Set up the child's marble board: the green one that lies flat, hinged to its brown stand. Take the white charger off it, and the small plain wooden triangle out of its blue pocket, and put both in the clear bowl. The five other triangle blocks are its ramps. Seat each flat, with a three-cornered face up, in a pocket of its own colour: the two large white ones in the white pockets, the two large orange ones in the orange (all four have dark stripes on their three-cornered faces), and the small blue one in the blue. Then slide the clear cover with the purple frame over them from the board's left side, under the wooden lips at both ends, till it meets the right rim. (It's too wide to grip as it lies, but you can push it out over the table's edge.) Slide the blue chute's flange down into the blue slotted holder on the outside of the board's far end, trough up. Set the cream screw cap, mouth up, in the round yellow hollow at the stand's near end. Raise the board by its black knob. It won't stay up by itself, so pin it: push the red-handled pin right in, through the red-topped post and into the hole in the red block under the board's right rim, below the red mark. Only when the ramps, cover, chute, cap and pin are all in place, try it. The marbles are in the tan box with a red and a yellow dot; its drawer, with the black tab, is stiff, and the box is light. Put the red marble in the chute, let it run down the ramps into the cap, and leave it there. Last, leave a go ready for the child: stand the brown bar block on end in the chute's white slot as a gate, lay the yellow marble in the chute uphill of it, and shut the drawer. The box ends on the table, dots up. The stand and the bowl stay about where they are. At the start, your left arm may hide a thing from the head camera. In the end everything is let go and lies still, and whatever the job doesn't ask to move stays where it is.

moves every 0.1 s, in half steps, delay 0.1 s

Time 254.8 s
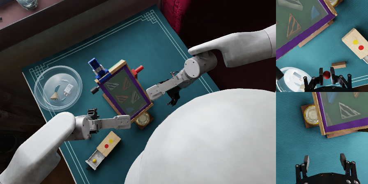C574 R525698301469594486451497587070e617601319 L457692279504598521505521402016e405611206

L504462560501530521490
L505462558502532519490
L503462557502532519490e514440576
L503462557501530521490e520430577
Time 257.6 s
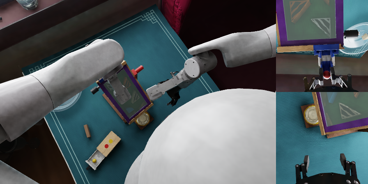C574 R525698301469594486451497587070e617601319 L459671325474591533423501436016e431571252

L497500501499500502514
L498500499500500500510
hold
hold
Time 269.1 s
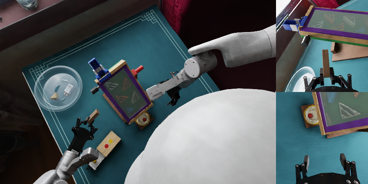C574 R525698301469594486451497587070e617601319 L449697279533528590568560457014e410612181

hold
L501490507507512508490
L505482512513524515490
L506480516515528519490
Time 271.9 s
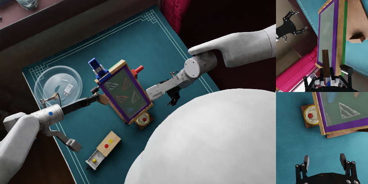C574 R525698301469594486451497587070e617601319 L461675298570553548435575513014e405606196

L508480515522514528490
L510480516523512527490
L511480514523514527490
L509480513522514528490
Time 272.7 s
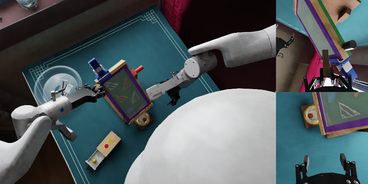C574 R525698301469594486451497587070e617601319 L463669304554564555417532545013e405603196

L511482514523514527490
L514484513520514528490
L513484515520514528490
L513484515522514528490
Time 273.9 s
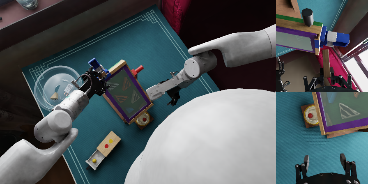C574 R525698301469594486451497587070e617601319 L468660314531561573439454564013e405600202

L503510508505506509490
L496514509504502506490
L498514508504502506490
L499516506502502505490
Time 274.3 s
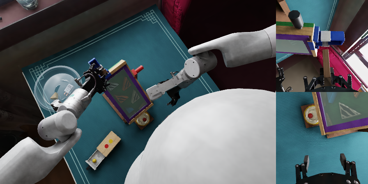C574 R525698301469594486451497587070e617601319 L468662316529559575446445564014e405600205

L496514507503502504490
L498510504e501484512
L501508498e500482509
hold
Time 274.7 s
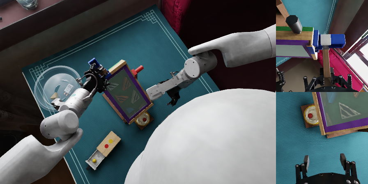C574 R525698301469594486451497587070e617601319 L468664317529558576447444563014e405599206

hold
hold
hold
L498500499499502502490
L497500501
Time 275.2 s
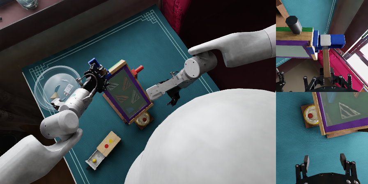C574 R525698301469594486451497587070e617601319 L468664317529559576447444564014e405598207

L494504504
L496508503
L496510503e502484510
L496510503e503480512
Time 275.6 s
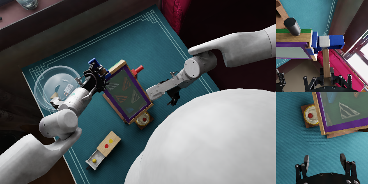C574 R525698301469594486451497587070e617601319 L467664318529559575448444564014e405598207

L493506505
L494506504
L496508505
L496510505
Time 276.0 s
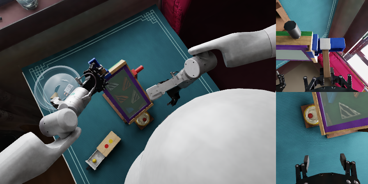C574 R525698301469594486451497587070e617601319 L466665319529559575448443564014e405596209

L496512505e503486512
L494514504e504482515
L493510505
L493512505
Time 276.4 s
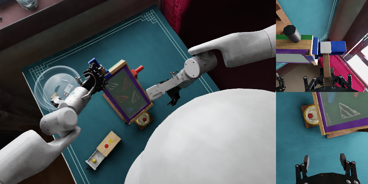C574 R525698301469594486451497587070e617601319 L466668320529559575448443564014e405594211

L493512505
L494512504
L496508503
L497504501
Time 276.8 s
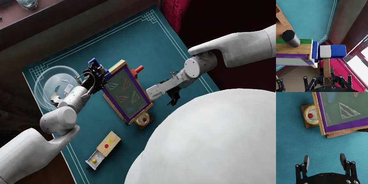C574 R525698301469594486451497587070e617601319 L465669321529559575448443564014e405594212

hold
hold
L498502499500500500517
L498502499500500500517
L498502499500500500513
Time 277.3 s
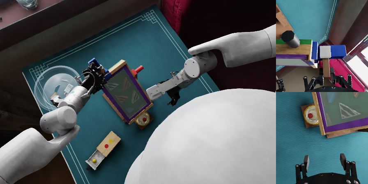C574 R525698301469594486451497587070e617601319 L464669321529559576448443564021e405594213

hold
hold
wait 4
L503484486
L503468470
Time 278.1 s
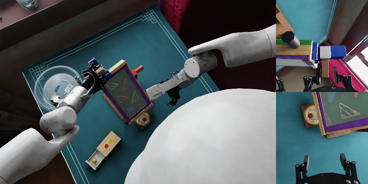C574 R525698301469594486451497587070e617601319 L464669320529559575448443564029e405594211

L492460456496492494494
L478464445493484488494
L485478466495490491500
L478494472494488486500
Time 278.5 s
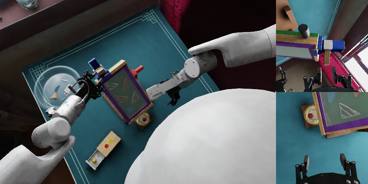C574 R525698301469594486451497587070e617601319 L462663311527560575441449563024e406594198

L465504458488480479500
L457504452485474477500
L459502451485474477500
L464504456487474476500
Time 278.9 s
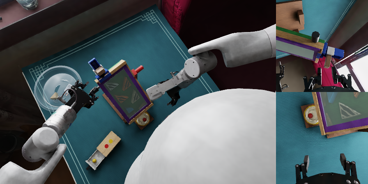C574 R525698301469594486451497587070e617601319 L455665302526564572426465557024e408597186

L466506456485474475500
L472508457485476477500
L474508463486476478500
L477510464486474478500
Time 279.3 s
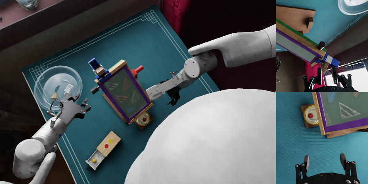C574 R525698301469594486451497587070e617601319 L448668291524568569410489543024e413602172

L477510464485474477500
L481510466485476475500
L480512468487474476500
L480514468486474478500
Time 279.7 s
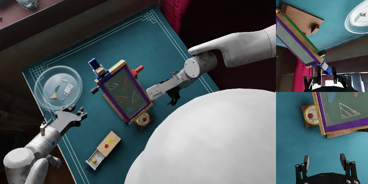C574 R525698301469594486451497587070e617601319 L444670285525571566404508528024e417605165

L483516467485476477500
L485518468485476477500
L485518471484474479500
L488518470485474477500
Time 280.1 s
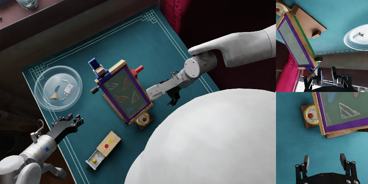C574 R525698301469594486451497587070e617601319 L441674278526574562404527508024e421608160

L489520468485474477500
L487522467485474477500
L491522469484474479500e513494486
L491522469484472479500e512492486
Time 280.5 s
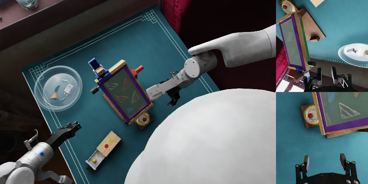C574 R525698301469594486451497587070e617601319 L439678271527577558411543485024e425610157

L491522469486474480500
L489522468486472480500
L491522469486472480500
L493522468486472480500
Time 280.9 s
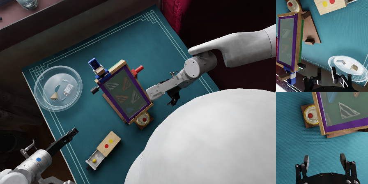C574 R525698301469594486451497587070e617601319 L437683265528578555424553463024e428609154

L493522470486472480500
L493522470485470481500
L493524470485470481500
L494522471485470481500e506482492
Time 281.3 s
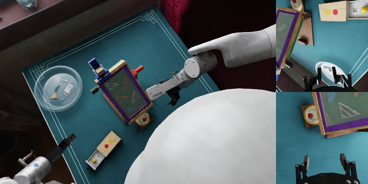C574 R525698301469594486451497587070e617601319 L436688258528580553446559440024e431608151

L495524469484470483500e505480494
L497524470484472483500
L496522471486470484500
L494522471486468484500
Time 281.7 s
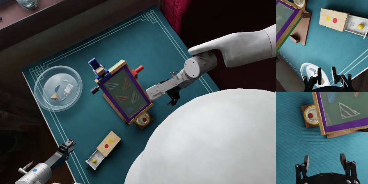C574 R525698301469594486451497587070e617601319 L435692253527582550466557425024e432606149

L499524470486470484500
L500514482491484491500e497484501
L501512485491486491500e494482504
L501514485489480490500
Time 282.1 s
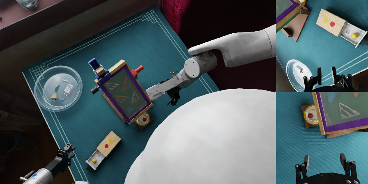C574 R525698301469594486451497587070e617601319 L434696248526584548486553416024e434604148

L499514484491482491500
L503508490496490494500
L502508492495492496500
L503508490494488495500e493486505
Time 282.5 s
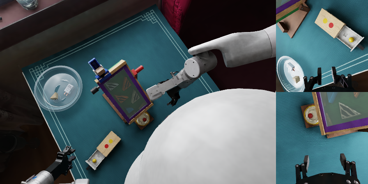C574 R525698301469594486451497587070e617601319 L434698245525585547498549413024e434603148

L503510488493488492500e493484505
L505510489493488492500
L500510491494488495500
L503504495497496496500
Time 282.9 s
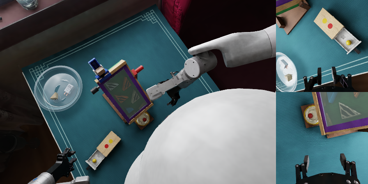C574 R525698301469594486451497587070e617601319 L434700243525586545510544411024e433601149

hold
hold
hold
L504510491495486493500
L506522483486472487500
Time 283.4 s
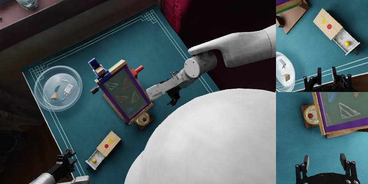C574 R525698301469594486451497587070e617601319 L435701243525586545513543411024e433601149

L510528476484470483500
L512528479486470484500
L514530480486470484500
L520530483486470484500e481490515
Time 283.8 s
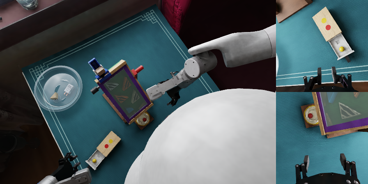C574 R525698301469594486451497587070e617601319 L436706238526587541537530412024e432601149

L522532486486470484500e474488521
L528534485484472483500
L527532486485474486500
L524526492488478488500
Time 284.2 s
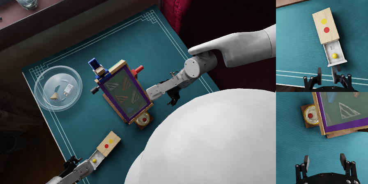C574 R525698301469594486451497587070e617601319 L441713236527589538560515421024e428600153

L521522494492482489500
L511512496495490496500
L508510497495492496500e483492516
L511510501495490496500e481492522
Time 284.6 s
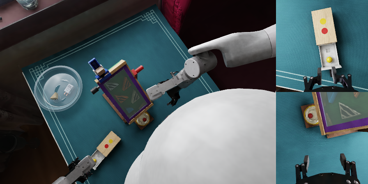C574 R525698301469594486451497587070e617601319 L444716234528589536569507428024e426600155

L512512495494492495500
L512510495496492494500
L508512497495490496500
L511512496494490495500
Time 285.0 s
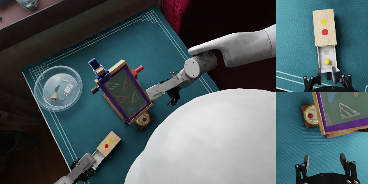C574 R525698301469594486451497587070e617601319 L446718234529589535575502433024e423600158

L507506499497496496500
hold
hold
hold
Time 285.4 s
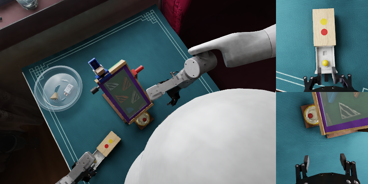C574 R525698301469594486451497587070e617601319 L447720233529589534577499436024e422600160

hold
L505514507
L509530513
L511528510
L509522504
L508520506
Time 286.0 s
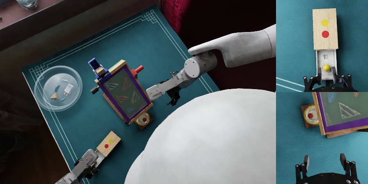C574 R525698301469594486451497587070e617601319 L448724236529589535577500436024e418603165

L508520506
L507518504
L505516503
L504508502
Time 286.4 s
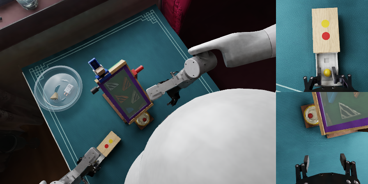C574 R525698301469594486451497587070e617601319 L449728237529589535577500436024e415604170

hold
L501500498500500500486
L501500498500500500486
L501500498500500500491
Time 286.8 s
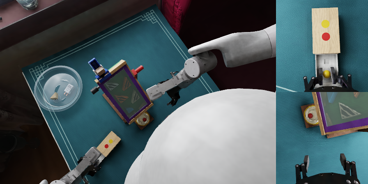C574 R525698301469594486451497587070e617601319 L449729237529589535577500436017e414605171

L501500498500500500493
L501500498500500500494
L502500501500500500494
L502480501
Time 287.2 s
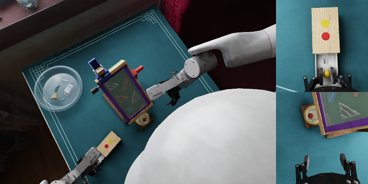C574 R525698301469594486451497587070e617601319 L449729237529589535577500436016e414605170

L502460501
L496444507
L496438509
L496462509e517480479
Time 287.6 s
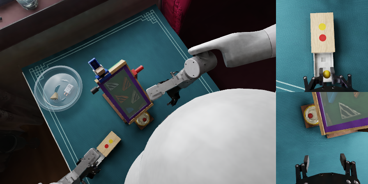C574 R525698301469594486451497587070e617601319 L450721236530589533576498435016e418602164

L496486509e498488504
hold
hold
L500498504
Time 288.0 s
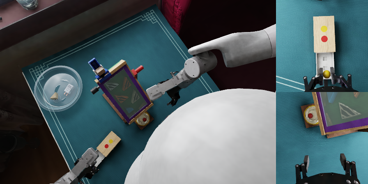C574 R525698301469594486451497587070e617601319 L449718237529589534577500436016e420600161

L500498504
hold
hold
L496484527500508504490
L490470553500514509490
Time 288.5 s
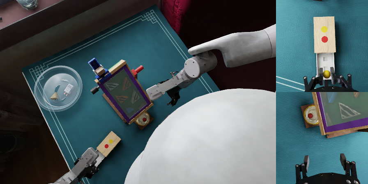C574 R525698301469594486451497587070e617601319 L449717237529590534576499435016e420600162

L485462571503518512490
L491476545503512508490
L491476545503512508490
L490470553499516511490
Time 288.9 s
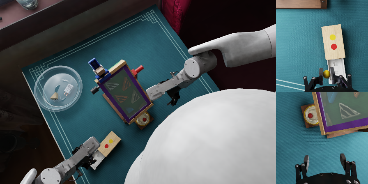C574 R525698301469594486451497587070e617601319 L448712247527591531569504428016e417602166

L488460570503520512490
L491474545504512506490
L492468554504516511490
L490456575500526518490
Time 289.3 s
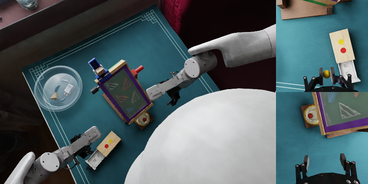C574 R525698301469594486451497587070e617601319 L446706257524593528560508420016e413604173

L493446592504532520490
L494450586504532520490
L497454579501532521490
L499454575501532521490
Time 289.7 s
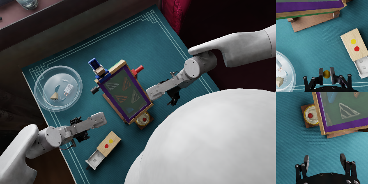C574 R525698301469594486451497587070e617601319 L445697273517596523539514409016e407606188

L501454572504532520490
L501456570504532520490
L504456569501530521490
L504456569501530521490
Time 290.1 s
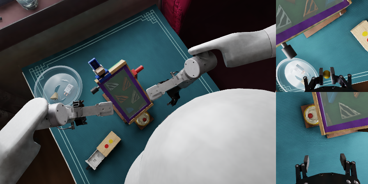C574 R525698301469594486451497587070e617601319 L446688286509598520514518403016e405603205

L505458567502532519490
L504458564502532519490
L505458563501532521490
L506460561501530521490e525446572
